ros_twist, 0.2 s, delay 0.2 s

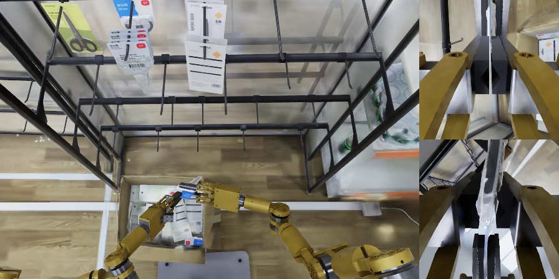R 388 51 519, 30 93 -21, -73 9 -68, 10. L 346 70 569, 59 -42 -69, -73 8 -68, 2. Camera 68 -50 1909, 35 -1 -94, -5 -100 -1

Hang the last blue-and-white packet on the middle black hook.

right_twist: {linear: {x: 0.008, y: -0.002, z: 0.008}, angular: {x: 0.03, y: 0.02, z: -0.03}}
right_gripper: {position: 0.000}
left_twist: {linear: {x: -0.007, y: 0.000, z: -0.007}, angular: {x: 0.01, y: 0.00, z: -0.02}}
left_gripper: {position: 0.000}
